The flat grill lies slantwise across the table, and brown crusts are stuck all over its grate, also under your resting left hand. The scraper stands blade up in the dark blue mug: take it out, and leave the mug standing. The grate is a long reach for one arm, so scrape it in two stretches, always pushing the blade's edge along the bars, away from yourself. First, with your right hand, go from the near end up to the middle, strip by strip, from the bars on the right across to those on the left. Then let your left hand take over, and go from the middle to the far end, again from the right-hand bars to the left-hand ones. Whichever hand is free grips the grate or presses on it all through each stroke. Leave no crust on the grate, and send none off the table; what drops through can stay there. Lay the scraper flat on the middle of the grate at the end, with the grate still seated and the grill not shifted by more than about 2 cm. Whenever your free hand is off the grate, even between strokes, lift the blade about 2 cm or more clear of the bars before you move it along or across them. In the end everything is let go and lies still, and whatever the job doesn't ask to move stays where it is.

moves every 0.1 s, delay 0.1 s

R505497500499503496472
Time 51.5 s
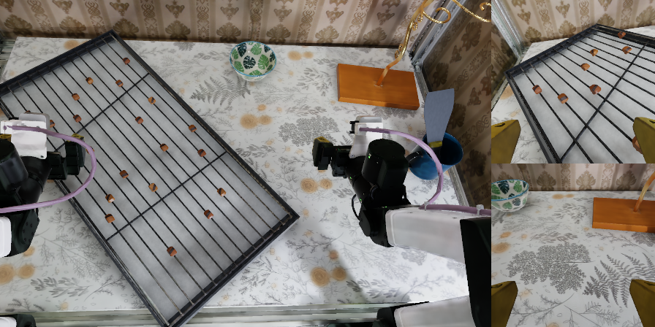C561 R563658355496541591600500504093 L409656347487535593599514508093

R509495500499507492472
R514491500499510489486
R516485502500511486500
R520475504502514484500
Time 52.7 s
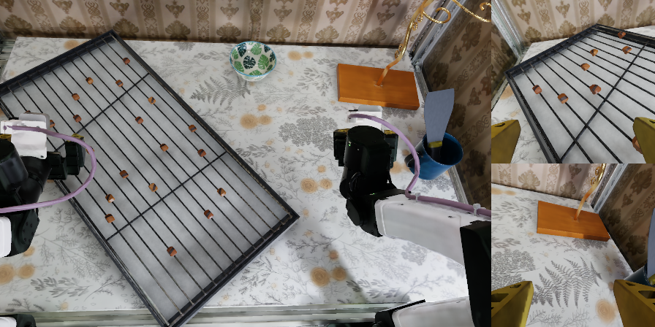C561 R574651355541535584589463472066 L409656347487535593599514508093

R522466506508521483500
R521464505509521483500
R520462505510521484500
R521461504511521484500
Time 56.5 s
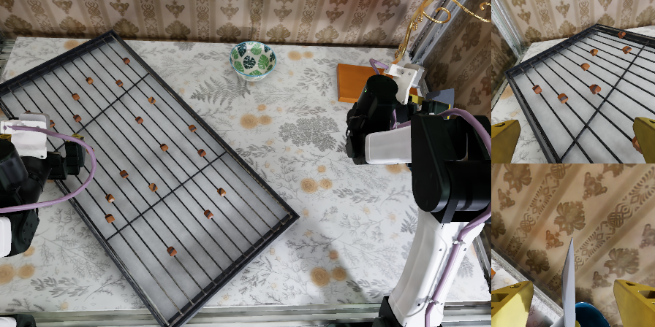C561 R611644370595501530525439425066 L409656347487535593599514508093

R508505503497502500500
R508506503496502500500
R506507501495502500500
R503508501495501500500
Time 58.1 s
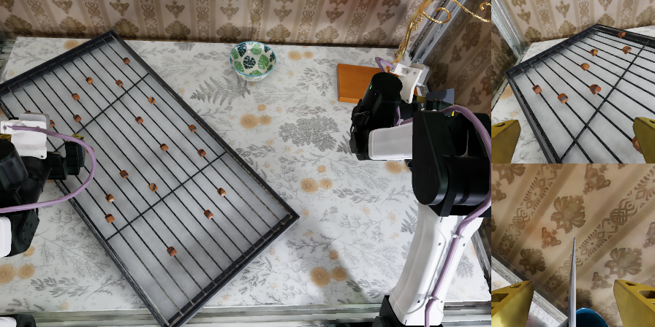C561 R614645370597502526521437425066 L409656347487535593599514508093

R499500500500500500460 L500500500500500500472
R500500500500500500460 L500500500500500500485
R500500500500500500474
R500500500500500500486
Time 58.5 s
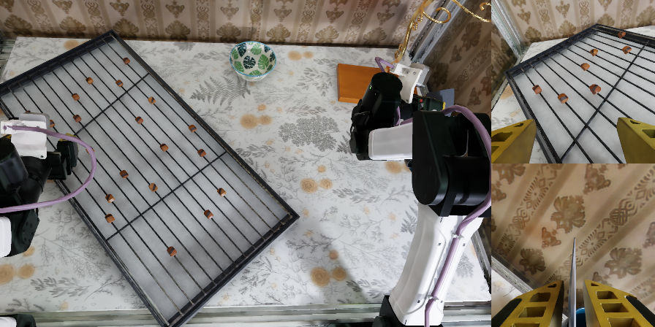C561 R614645370597502526521437425008 L409656347487535593599514508065

hold
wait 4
R500489500503499501499
R499477501505499501499
R498475498511496502499
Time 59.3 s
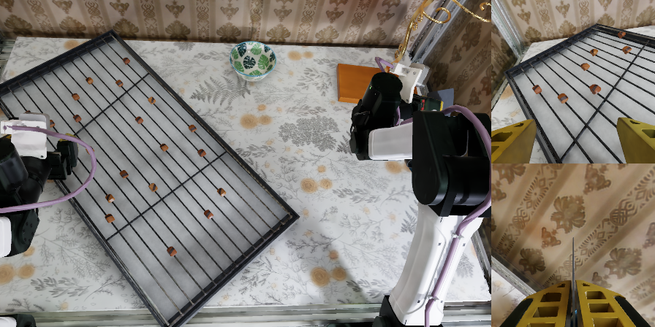C561 R614645370597502526521437426002 L409656347487535593599514508065

R497472494516493504499
R496469491522490505499
R495468490524489505499
R495463489526487506499
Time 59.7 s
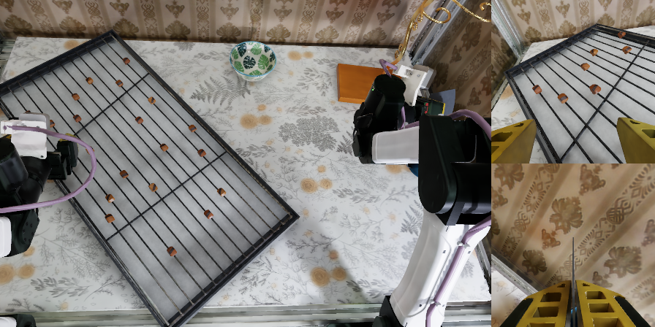C561 R614643368595503531527442423002 L409656347487535593599514508065

R495459486528485508499
R496456484527483510499
R498456484524482511499
R499459485522481512499
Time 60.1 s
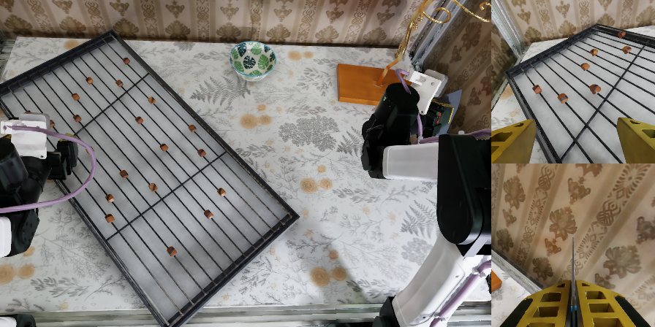C561 R613637363590505543541459419002 L409656347487535593599514508065

R498464485519480512499
R497467487517478513499
R497467488515477514499
R497461491514477514499
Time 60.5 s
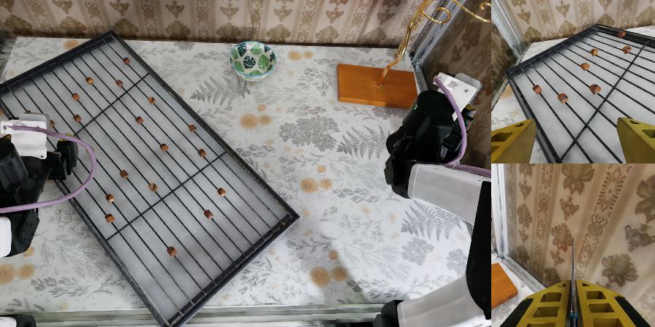C561 R614628357581508558559476422002 L409656347487535593599514508065

R496457492514476514499
R494453494515477512499
R493450496515478510499
R491449499515480508499
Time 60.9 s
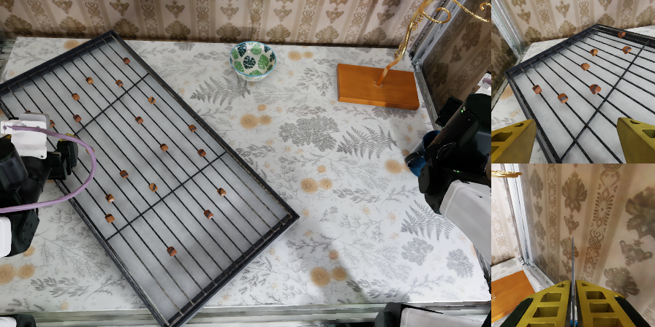C561 R617619353568512572573492432002 L409656347487535593599514508065

R484447499517480508499
R477444496519479508499
R470454496517479508499
R467463497515481507499
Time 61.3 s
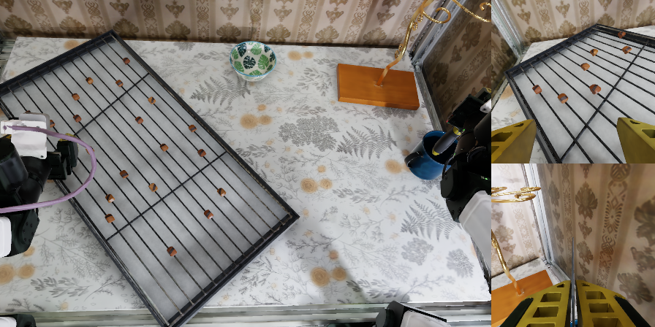C561 R615613351554514583583505445002 L409656347487535593599514508065

R465474498512482506499
R465483497510483506499
R458483495510481508499
R450480495512477510499
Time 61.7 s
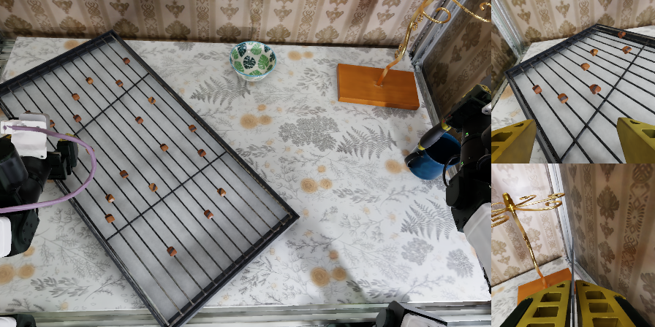C561 R608611351540514590589515458002 L409656347487535593599514508065

R459476495512482507499
R458474494513481508499
R455475494513479509499
R449474492514476510499
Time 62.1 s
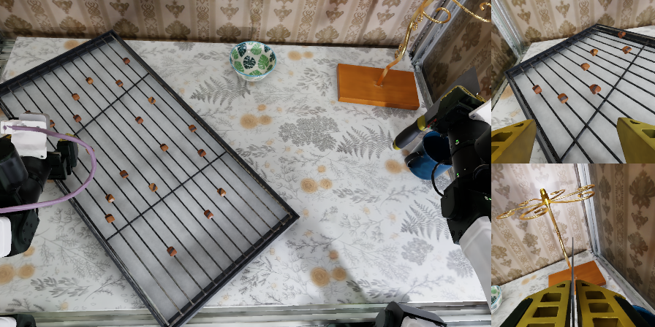C561 R597610350523514596593525474002 L409656347487535593599514508065

R445472491515474510499
R445470490515473510499
R445468490516473510499
R452469490515477509499 L507501495496503495500
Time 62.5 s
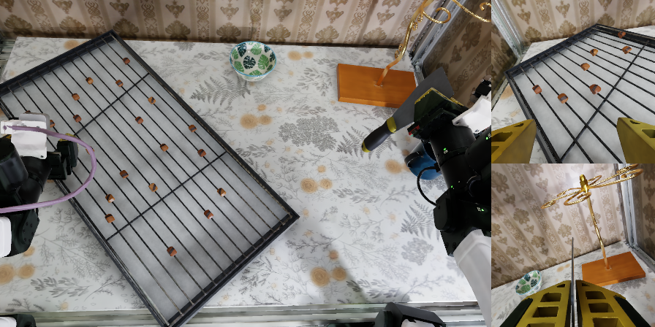C561 R583611349500512599593537495002 L409656347487535593599514508065

R459470490514480507499 L513502491492505490500
R465470490513483506499 L519501487489508485500
R469470490513484505499 L524497487490510482500
R462476491511481507499 L529485489493512479500
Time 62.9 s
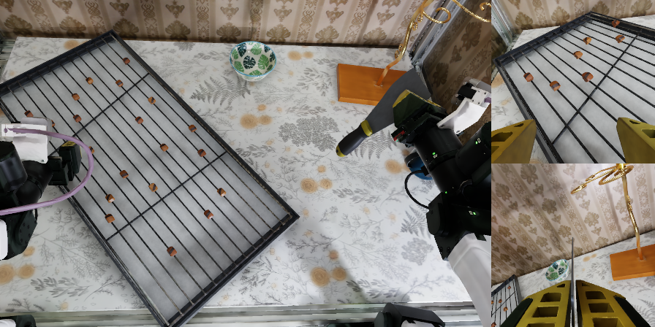C561 R573612348482511598588546510002 L412659343493544590600507504065

R456482492508478509499 L530473491496512477500
R450486492507475510499 L532462493499513476500
R450489492506475511499 L534458493501514475500
R450488491507474511499 L535461492500515475500
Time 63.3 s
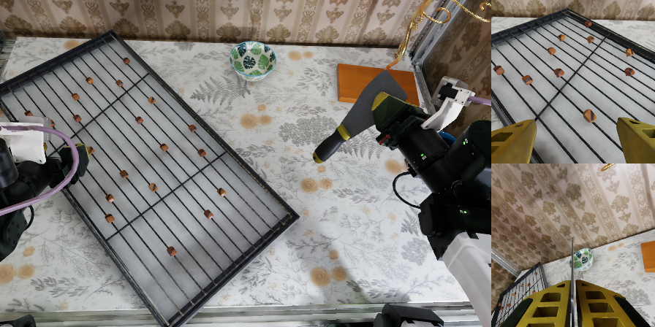C561 R561613347464511592580555525002 L420654340511547588599488494065

R450484489508474511499 L536462491499516475500
R450481488509474511499 L536461491500517475500
R450480486509474511499 L536459491501517475500
R451483486507474511499 L536460489501517475500
